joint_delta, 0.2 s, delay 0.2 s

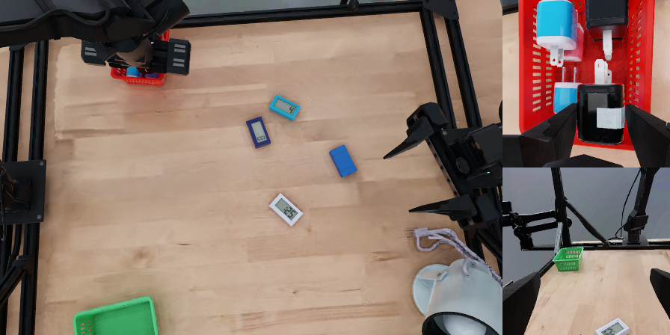R joints 16 1 2 1 -1 3, -58 -226 220, -25 97 2, 96 25 -8, 80. L joints 34 108 77 -54 -18 -47, 244 187 76, 30 11 -95, -13 -98 -15, 34. Camera -129 1 722, 21 -2 -98, -8 -100 0

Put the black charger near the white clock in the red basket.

L501509478530501504466
